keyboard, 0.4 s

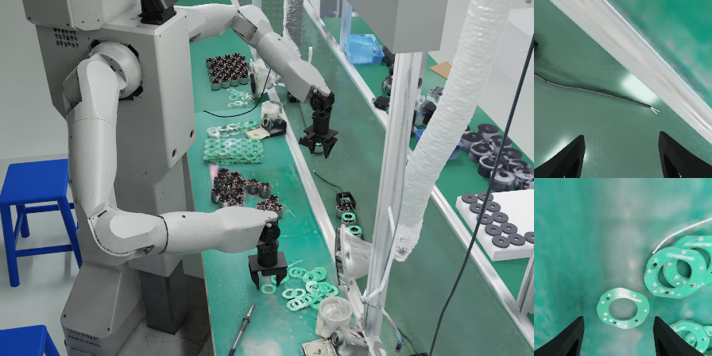R 2 1282 1331, 0 100 0, 98 0 18, 55. L 188 1199 1911, 1 100 1, -79 0 61, 56. Camera 1307, 0 56 83, 100 0 0

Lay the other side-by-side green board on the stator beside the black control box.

R> d3 f10 w6 L> z2
